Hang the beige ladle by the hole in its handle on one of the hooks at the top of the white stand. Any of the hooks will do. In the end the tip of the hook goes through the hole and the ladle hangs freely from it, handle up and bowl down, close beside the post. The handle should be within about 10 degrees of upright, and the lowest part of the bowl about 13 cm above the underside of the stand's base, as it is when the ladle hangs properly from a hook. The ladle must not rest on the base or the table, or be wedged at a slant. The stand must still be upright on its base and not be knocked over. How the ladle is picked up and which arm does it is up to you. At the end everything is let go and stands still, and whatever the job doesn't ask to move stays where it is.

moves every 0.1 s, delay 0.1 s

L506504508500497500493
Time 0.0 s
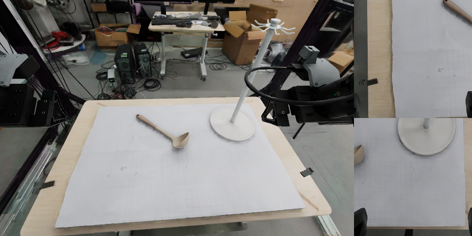C549 R567562308496589546600501506098 L428563308498588548600500505098

L512509515499495500493
L523518529499490500489
L528525539500484500492
L534533549501478500488
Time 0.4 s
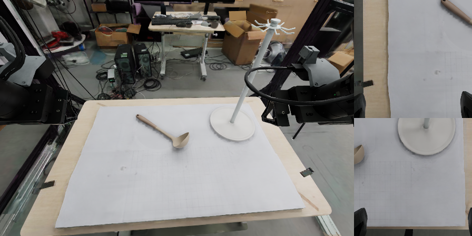C549 R567562308496589546600501506098 L434567312496589546600501506087

L535535554502473501492
L536536557504470501489
L536537557506468502493
L537535556508468502489
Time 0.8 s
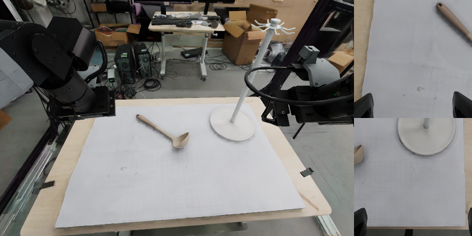C549 R567562308496589546600501506098 L449582327487591540597504522072

L539531556510469502492
L539530555512470502488
L539532552512470502492
L536536546511471502494
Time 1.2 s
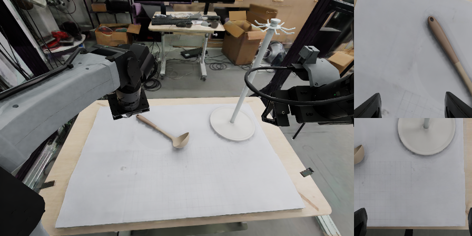C549 R567562308496589546600501506098 L464597343475589538589506545058

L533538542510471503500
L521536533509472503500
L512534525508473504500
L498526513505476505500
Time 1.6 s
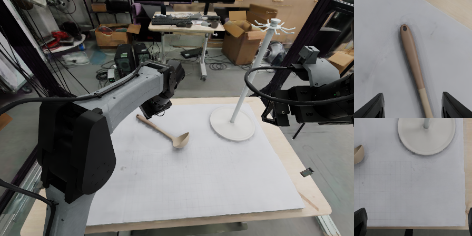C549 R567562308496589546600501506098 L478613359464585538574501568054

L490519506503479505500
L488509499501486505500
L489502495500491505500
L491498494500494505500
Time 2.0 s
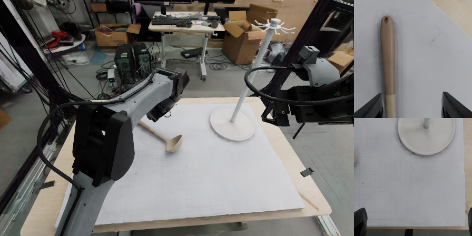C549 R567562308496589546600501506098 L478618362458584536563499577054

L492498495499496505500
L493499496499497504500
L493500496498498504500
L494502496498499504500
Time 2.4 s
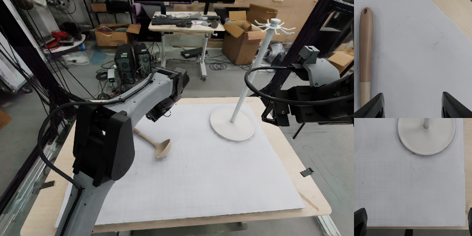C549 R567562308496589546600501506098 L476617361456583535561499579054

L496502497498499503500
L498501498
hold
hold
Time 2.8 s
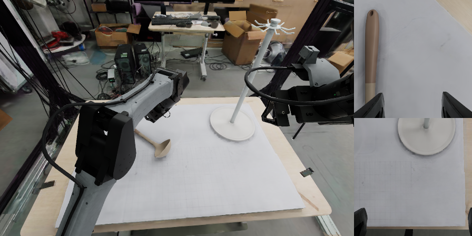C549 R567562308496589546600501506098 L475617360453582533560502580054

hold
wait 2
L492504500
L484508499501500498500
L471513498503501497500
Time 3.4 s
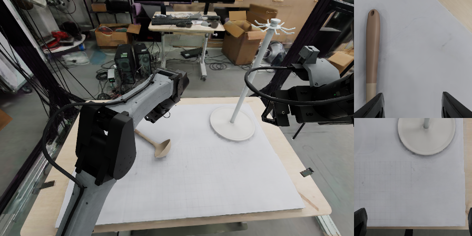C549 R567562308496589546600501506098 L474621359452582531560505580054

L462506502507502495500
L459498510513504492500
L462495516517506490500
L469499517516507491500
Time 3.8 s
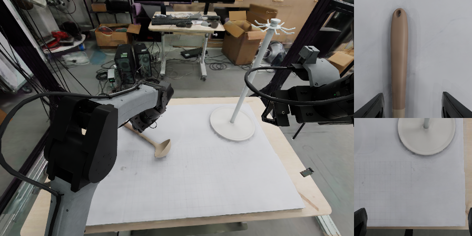C549 R567562308496589546600501506098 L458628355452582530559504581054

L474503519514506492500
L480505521511504494500
L483505519508502495500
L488505518505501497500
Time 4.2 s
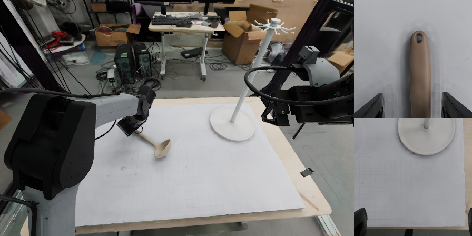C549 R567562308496589546600501506098 L449633356455582535559498581054

L492510514502501498500
L496515511
L497515511
L498507510501502498500
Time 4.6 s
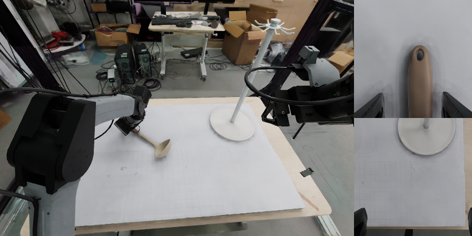C549 R567562308496589546600501506098 L446637359455582535558498581054

L500501510502502497500
L500500508502502497500
L501500506502502497500
L501501506502502497500
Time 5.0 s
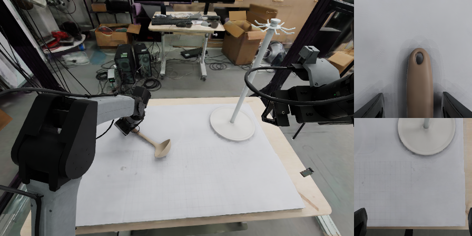C549 R567562308496589546600501506098 L445637360455582535558497582054

L501501506501502498500
L501501504
L501501503
L501501502
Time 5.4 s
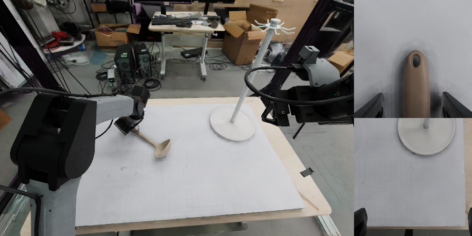C549 R567562308496589546600501506098 L445637361456582536559496581054

hold
hold
L501501500500500499460
L501501500500500499460
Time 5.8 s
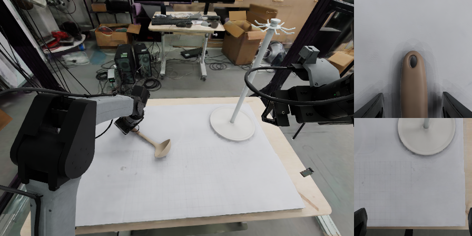C549 R567562308496589546600501506098 L445637361457582537559495580045

L500501500500499500465
L499500499500499500480
L499500499500499500480
L499500498500499500480
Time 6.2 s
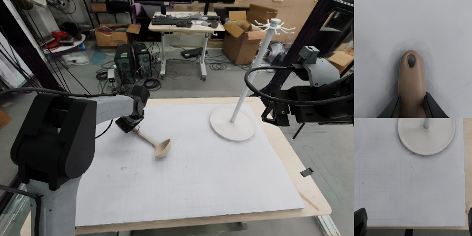C549 R567562308496589546600501506098 L446637362458583537559494580021

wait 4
L502491499502503501490
L504481499504505501490
L511463499509511502490
L518446500513517503490
L529426503519523503490
L543412510525528502490
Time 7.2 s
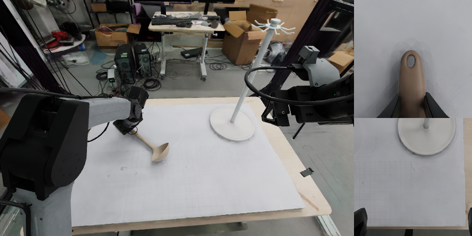C549 R567562308496589546600501506098 L446632359459581542565493576021

L555411511528530502490
L559416510527530503490
L562422507526529503490
L563424504525529503490
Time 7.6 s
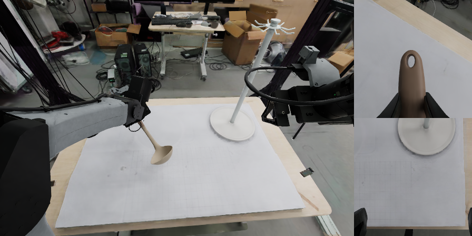C549 R567562308496589546600501506098 L460611360473568568582480553021

L564423501526528502490
L565421499526527501490
L566420497527527501490
L566420494526527501490
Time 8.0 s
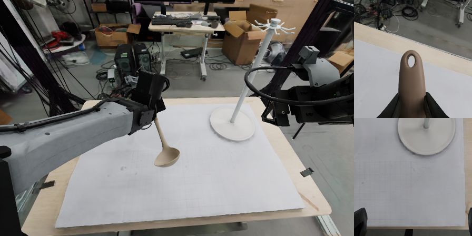C549 R567562308496589546600501506098 L482593359495552585594474522021

L566419492527527500490
L565417490527526500490
L566412489528526499490
L567405487530527498490
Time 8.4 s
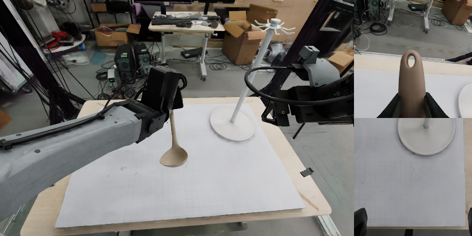C549 R567562308496589546600501506098 L498582357513541590597475497021

L568400487532528496490
L568400485533528496490
L568404486534529496490
L570412487535530497490
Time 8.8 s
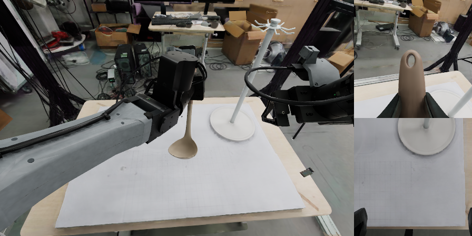C549 R567562308496589546600501506098 L520560354539518590591478465021

L565428490533530499490
L560439491532529500490
L550448492530526499490
L542452492529524498490
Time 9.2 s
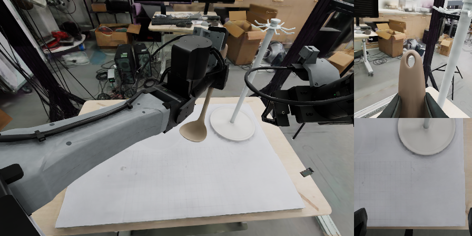C549 R567562308496589546600501506098 L536550356559503581580488442021

L530457492526520497490
L523460491523517496490
L512461491519512495490
L505461490516507495490
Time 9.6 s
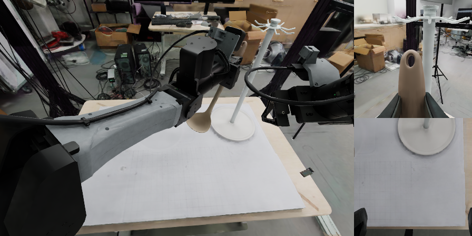C549 R567562308496589546600501506098 L547549356573494568568497427021

L502462490514505495490
L501463490513504495490
L500463491513503495490
L500465491512502495490
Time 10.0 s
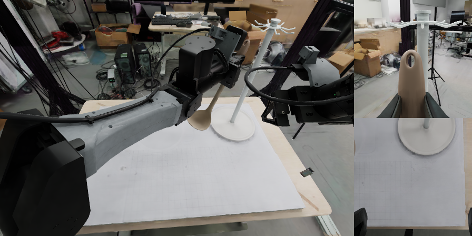C549 R567562308496589546600501506098 L548547356576491565565499424021

L499469493511501495490
L499477494508501496490
L499485495505501498490
L499492496
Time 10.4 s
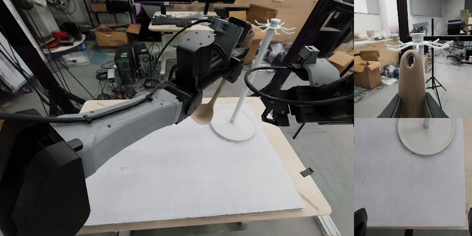C549 R567562308496589546600501506098 L548540354576482563564503423021

L499495498
L499497498
L499497499
L499497499
L499497499
L499498499
L499498499
L499498499
L499498499
L499498499
hold
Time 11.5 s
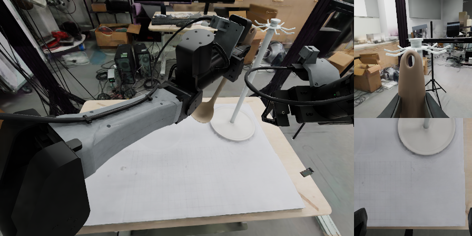C549 R567562308496589546600501506098 L548539354576481562564504423021

hold
hold
L500502501
L500502501
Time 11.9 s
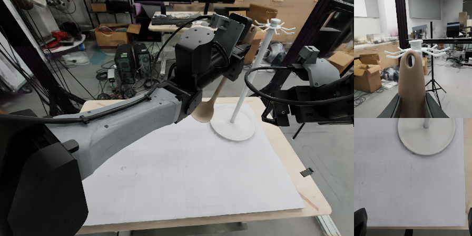C549 R567562308496589546600501506098 L548539354576481562564504423021

hold
hold
L506500500
L511499500500501499490
L514499503501501499490
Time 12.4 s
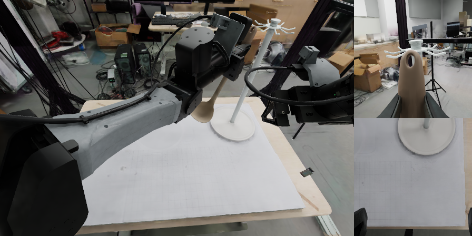C549 R567562308496589546600501506098 L548538354576481562564504423021

L517505508501502499490
L519518511
L519529513497501502490
L516532511496501503490
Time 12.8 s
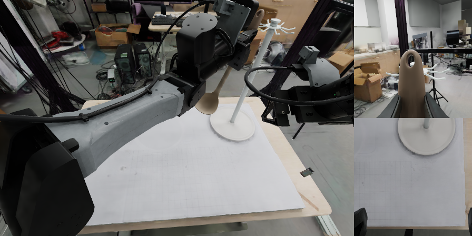C549 R567562308496589546600501506098 L549531355575475561564505423021

L514527507496501502490
L512521505497501502490
L511519504498501502490
L511520504497501502490
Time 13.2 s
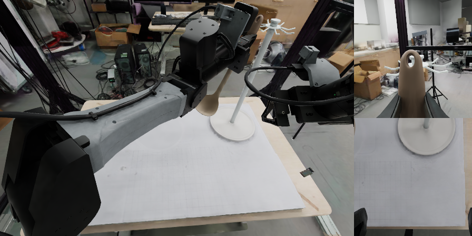C549 R567562308496589546600501506098 L550533356576476561564505423021

L511522505497501502490
L510521504497501502490
L507515503
L502506501
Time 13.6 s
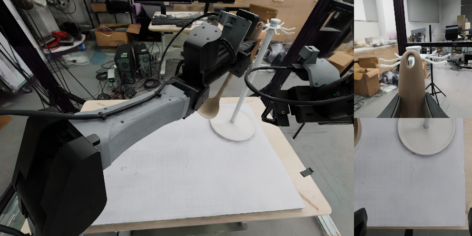C549 R567562308496589546600501506098 L552538356577479561563505422021

hold
L498498500
L499498500
L499498500
L498498500
L498498500
L499498500
L499498500
L499498500
L499498500
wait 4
L500499500
L501500501
L502501503
L503501504
L503501504
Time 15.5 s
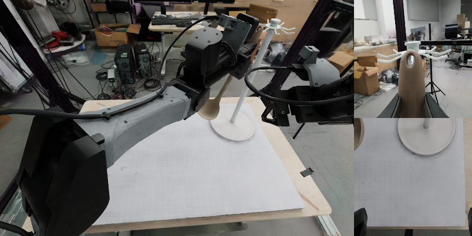C549 R567562308496589546600501506098 L553539357577480561563504422021

L503503504
L503506504
L503507504
L503507504
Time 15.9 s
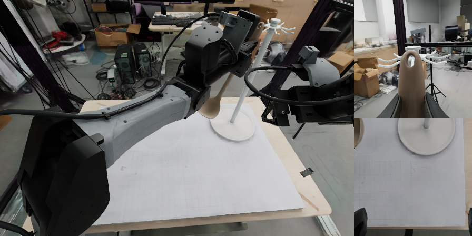C549 R567562308496589546600501506098 L553537357576478561563504422021

L503507504
L503507503
L501504502
hold
hold
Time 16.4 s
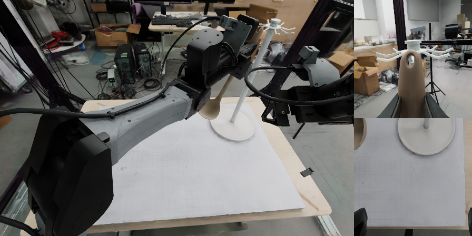C549 R567562308496589546600501506098 L554540358577480561563504422021

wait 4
L501500500
L501501501
L502501502
L503502503
L504505504500500500490
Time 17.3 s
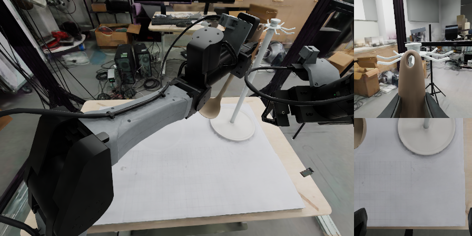C549 R567562308496589546600501506098 L554539358577479561563504422021

L505507504500500499490
L506508505501500497490
L507507505503500495490
L506504504503500496490
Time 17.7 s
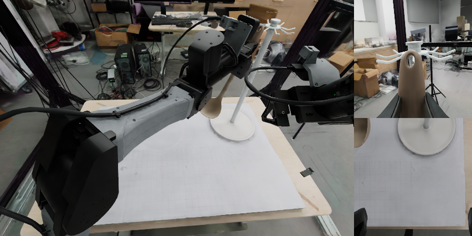C549 R567562308496589546600501506098 L555540359576477560563504422021

L506501503505500494490
L507500502506500492490
L507500501506500491490
L508502501507500489490
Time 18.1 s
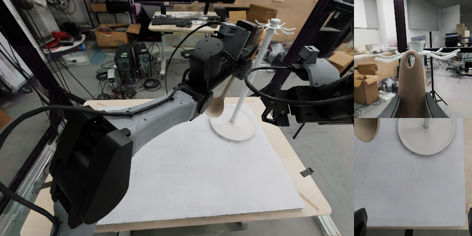C549 R567562308496589546600501506098 L557541361574469559563504423021

L508501501507500488490
L506499501507500489490
L506499500507500489490
L505499500508500488490
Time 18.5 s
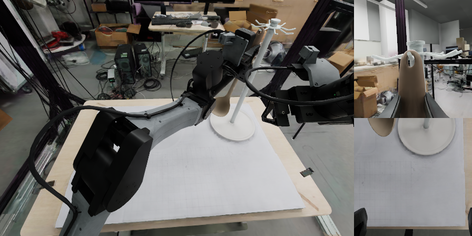C549 R567562308496589546600501506098 L558542362571459557563502423021

L506499500507500488490
L505501499506500490490
L503501498504500493490
L502499497502500496490
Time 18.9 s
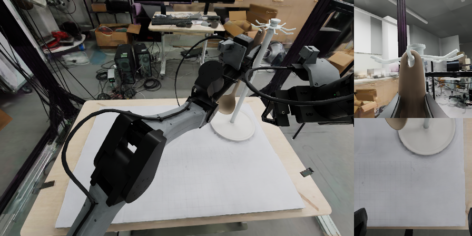C549 R567562308496589546600501506098 L560542363566448554564501423021

L501499497
L502501498
L503502498
L503503499
